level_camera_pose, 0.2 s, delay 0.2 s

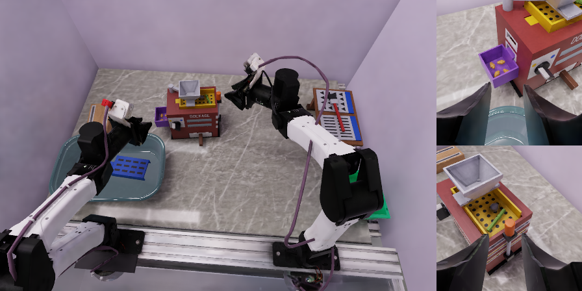R 46 604 547, -82 12 57, 57 -4 82, 36. L -235 658 461, 43 16 89, 90 -2 -43, 33. Camera 849, 1 87 50, 100 -1 0
R511651387418512557557496582036 L441664365543516589590498457033

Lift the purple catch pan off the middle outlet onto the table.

R503665393424536555559501581034 L441675378512542590599496489022
